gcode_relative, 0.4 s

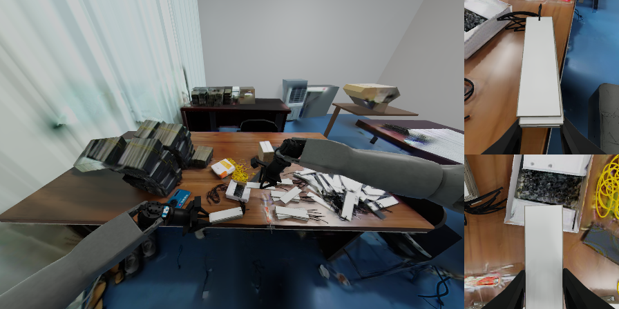R 564 -80 76, -1 43 -90, 99 -12 -7, 34. L 431 153 15, 19 -82 -54, -98 -22 -1, 35. Base. Camera 154 60 534, 82 -1 -58, -1 -100 0

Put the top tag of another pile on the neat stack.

T1 G91 G1 X-35.4 Y46.9 Z2.2 A0.2 B-0.1 C6.3 S24.1
T2 G91 G1 X0.0 Y0.0 Z0.0 A0.0 B0.0 C0.0 S27.2
